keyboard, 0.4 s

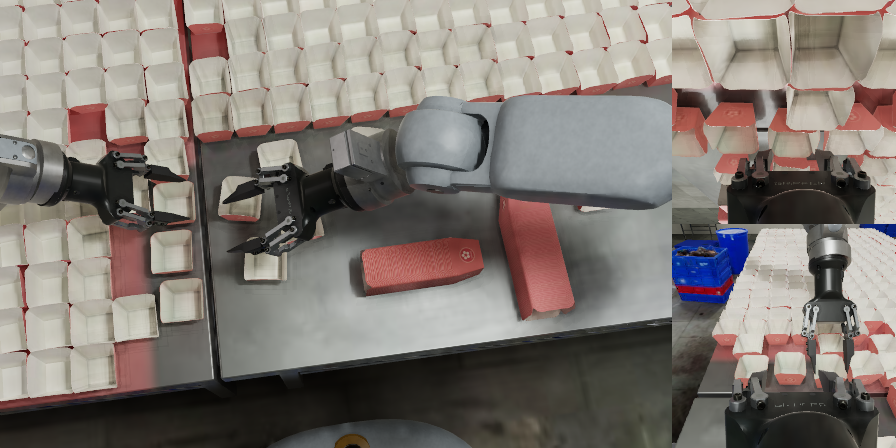R -130 909 284, -83 55 -11, -14 0 99, 61. L -211 983 344, 70 71 10, -14 0 99, 53. Camera 1031, 0 95 30, 100 0 0

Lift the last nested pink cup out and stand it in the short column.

L> a11 r10 s2 z7
